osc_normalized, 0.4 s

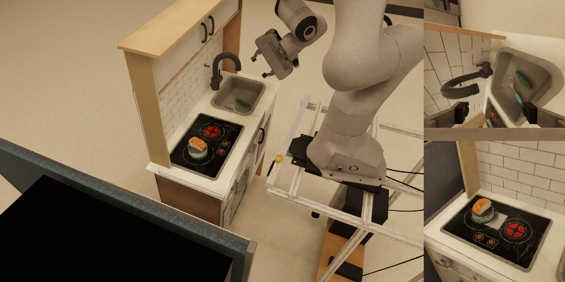R 337 -353 176, 65 51 -56, -57 -15 -81, 75. Camera 96 663 825, 28 -63 -73, -91 -41 0

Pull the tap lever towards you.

[0.008, -0.055, -0.022, 0.040, -0.010, -0.031, -0.99]
